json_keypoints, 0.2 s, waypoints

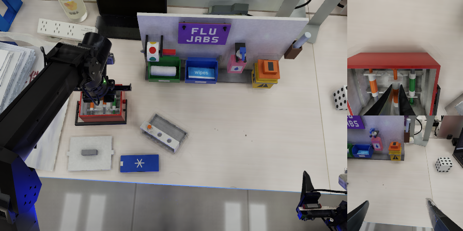R 233 -295 208, 87 7 -50, 9 -100 1, 83. L 437 215 51, 9 2 -100, 9 -100 -1, 9. Camera 162 13 759, 31 1 -95, 5 -100 1
{"right": {"points": [129.6, -303.8, 267.7, 228.9, -243.7, 207.9, 237.9, -346.6, 208.5]}, "left": {"points": [426.2, 212.7, 170.5, 438.6, 201.0, 50.8, 436.0, 229.9, 51.3]}}

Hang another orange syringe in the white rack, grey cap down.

{"right": {"points": [129.6, -303.8, 267.9, 228.9, -243.4, 208.1, 237.9, -346.9, 208.8]}, "left": {"points": [403.7, 198.9, 214.8, 431.4, 192.3, 97.8, 431.0, 212.3, 98.2]}}
